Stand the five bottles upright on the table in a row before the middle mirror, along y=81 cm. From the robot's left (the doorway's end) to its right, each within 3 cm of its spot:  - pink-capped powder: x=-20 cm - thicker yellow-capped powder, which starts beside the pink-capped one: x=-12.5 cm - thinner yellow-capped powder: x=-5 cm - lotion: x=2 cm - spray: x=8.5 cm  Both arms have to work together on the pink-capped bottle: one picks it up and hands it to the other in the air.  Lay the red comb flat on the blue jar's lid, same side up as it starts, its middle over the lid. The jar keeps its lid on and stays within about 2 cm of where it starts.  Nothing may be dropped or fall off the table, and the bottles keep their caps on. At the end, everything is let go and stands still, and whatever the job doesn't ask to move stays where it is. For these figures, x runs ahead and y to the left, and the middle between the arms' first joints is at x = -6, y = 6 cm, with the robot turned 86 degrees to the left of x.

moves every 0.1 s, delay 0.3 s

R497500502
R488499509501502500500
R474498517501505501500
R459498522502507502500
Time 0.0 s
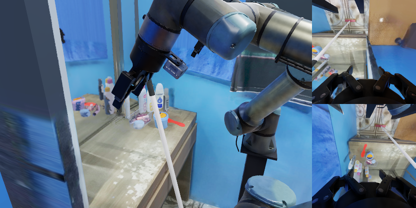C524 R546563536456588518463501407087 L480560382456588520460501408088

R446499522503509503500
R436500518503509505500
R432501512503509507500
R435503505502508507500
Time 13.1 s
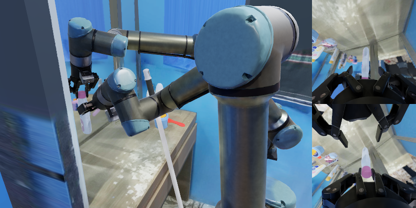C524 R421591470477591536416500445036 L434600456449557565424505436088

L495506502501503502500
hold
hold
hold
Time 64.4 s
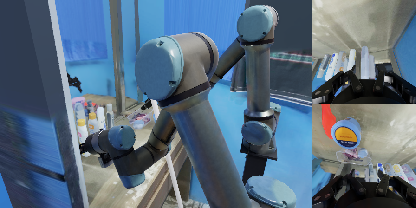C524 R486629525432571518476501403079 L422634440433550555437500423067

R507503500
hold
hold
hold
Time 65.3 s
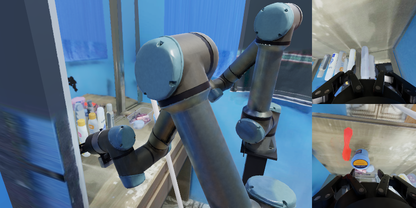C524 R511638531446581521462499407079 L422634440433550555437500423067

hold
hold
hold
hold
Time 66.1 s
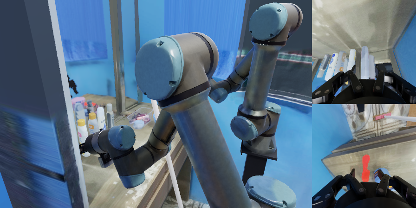C524 R532650541466591526440500420078 L422634440433550555437500423067

R501516499
R501515499
R501515499
R500515499
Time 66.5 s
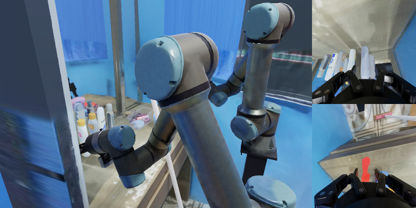C524 R532655541466590526440500420061 L422634440433550555437500423067

R500510499
R500508499
R500507499
R500506500499500499460
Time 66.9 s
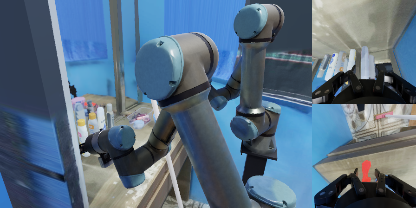C524 R532660541466590526440500420061 L422634440433550555437500423067

R500503500499500499460
R500500500500500500460
R500500500500500500460
R501501499500500500466
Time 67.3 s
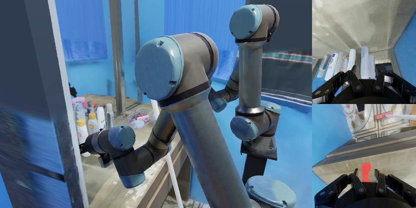C524 R532662540466591525440500420052 L422634440433550555437500423067

R500502499499500499466
R500502500500500500466
R500502500
hold
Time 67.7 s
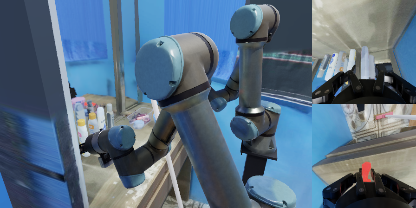C524 R532662540466591526440500420034 L422634440433550555437500423067

R501502499
R501502499
R501497499
R501492499
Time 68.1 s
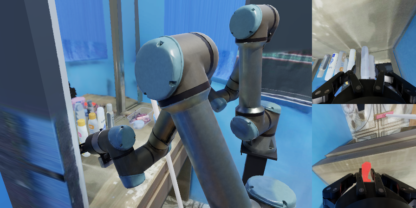C524 R532662541466590526440500420034 L422634440433550555437500423067

R501488499
R499486501
R499486501
R499486502
R499486502
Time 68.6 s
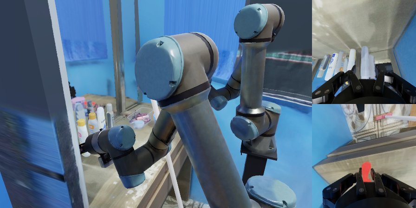C524 R533660540466591525440500420034 L422634440433550555437500423067

R499486502
R499491501
R499495501
hold
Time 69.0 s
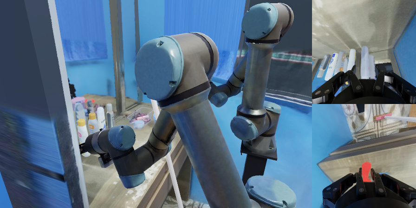C524 R533655540466591525440500420034 L422634440433550555437500423067

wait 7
R497496499500508500490
R495491498500516500490
R494487497500522500490
R495487497500522500490
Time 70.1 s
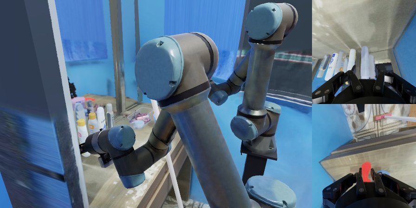C524 R532653540466591526439500421034 L422634440433550555437500423067

R494487497500521500490
R494487497500521500490
R494487497500521500490
R494487497500522500490
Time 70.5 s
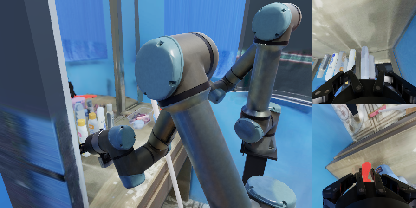C524 R530649539474591533421500439034 L422634440433550555437500423067

R493488496500521500490
R492488496500521500490
R491491495500519500490
R489492495500518500490
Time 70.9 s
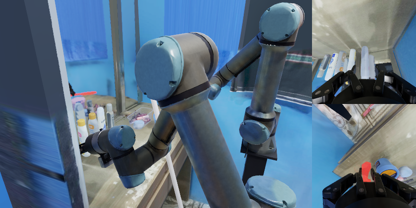C524 R528644538484591539407500462034 L422634440433550555437500423067

R488495493500515500490
R488496493500513500490
R488499493500510500490
R487499493500509500490
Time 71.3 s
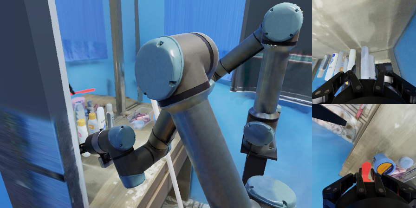C524 R525640537494591542401500485034 L422634440433550555437500423067

R486500493500508499490
R486500493500508499490
R487501493500507500490
R487500493500507500490
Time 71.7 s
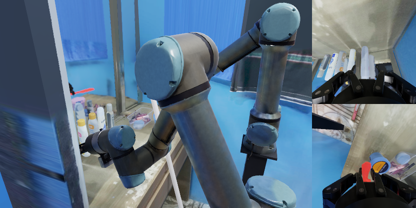C524 R520639534499591542400500499034 L422634440433550555437500423067

R487500493500507500490
R486500493500508500490
R487501493499508500490
R487500493499508500490
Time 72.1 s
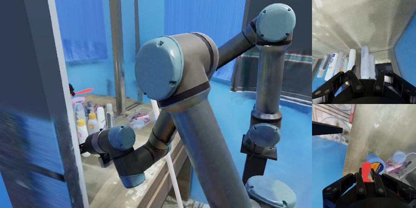C524 R515639531503590542400500508034 L422634440433550555437500423067

R487500493500507499490
R487500492500507500490
R487501493500507500490
R487501493500508500490
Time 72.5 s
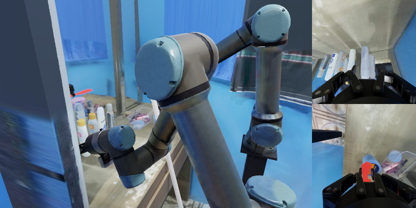C524 R510638529507591541402500518034 L422634440433550555437500423067

R486501493500508499490
R486501493500508499490
R487504493500507500490
R488507493500506500490
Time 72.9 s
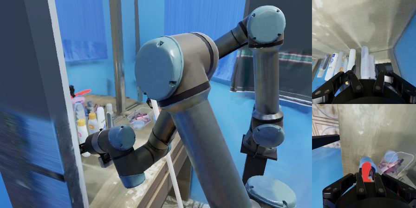C524 R505638526511591541404500527034 L422634440433550555437500423067

R492512495500505500490
R494514496500504500490
R497514498
R498512499
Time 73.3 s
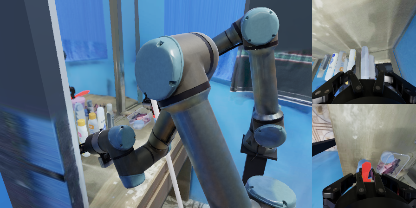C524 R501639524515591540406500535034 L422634440433550555437500423067

R500507500500500499523
R501505499499500499523
R501502499499500499523
R500502499500500500517
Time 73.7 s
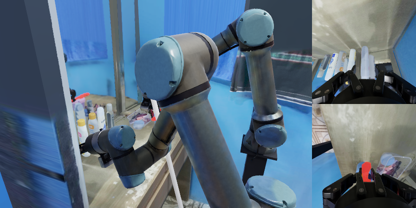C524 R499643523515591540407499538034 L422634440433550555437500423067

R500495500500500500505
R500490500
R501485500
R500484501
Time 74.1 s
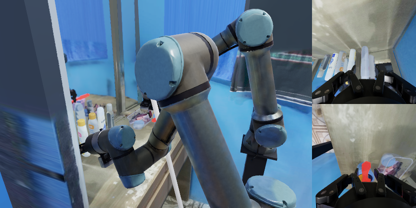C524 R499643523516591539407500538057 L422634440433550555437500423067

R500484501
R500484501
R500484501
R500484501
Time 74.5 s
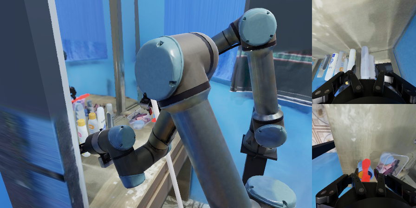C524 R500638523516591539407500538057 L422634440433550555437500423067

R500484500
R500484500
R500489500
R500495501
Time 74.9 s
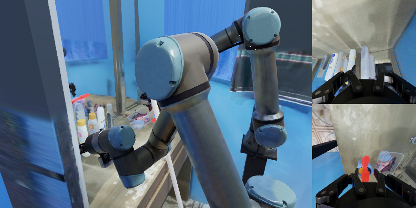C524 R499633523516591539407500538057 L422634440433550555437500423067

hold
hold
hold
hold
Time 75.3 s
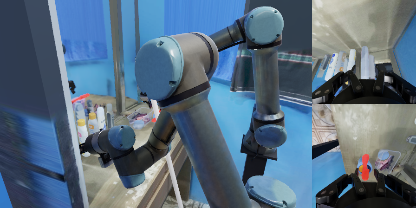C524 R499629523516591539407500538057 L422634440433550555437500423067

hold
hold
hold
hold
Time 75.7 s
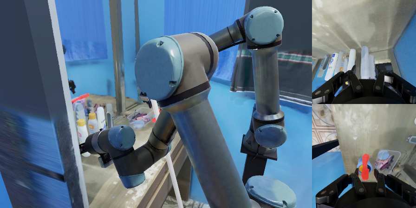C524 R499629523516591539407500538057 L422634440433550555437500423067

hold
hold
hold
hold
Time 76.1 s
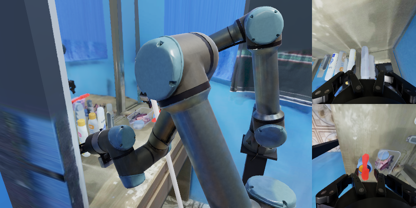C524 R499629523516591539407500538057 L422634440433550555437500423067

hold
hold
hold
hold
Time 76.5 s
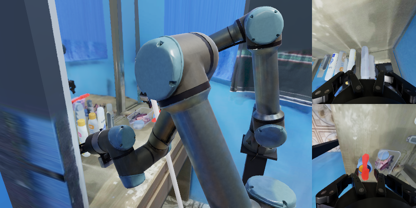C524 R499629523516591539407500538057 L422634440433550555437500423067

done
